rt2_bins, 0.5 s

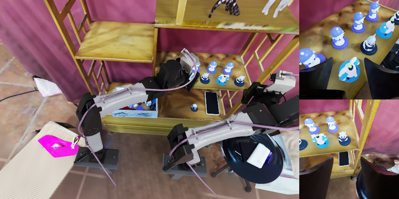R 212 -434 381, 97 -13 -21, -13 -99 0, 60. L 328 -207 322, 67 -72 -18, -73 -68 -1, 72. Camera -196 -47 900, 54 3 -84, 8 -100 1

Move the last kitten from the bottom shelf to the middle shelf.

0 132 150 78 129 130 112 81 114 146 135 125 126 132 44
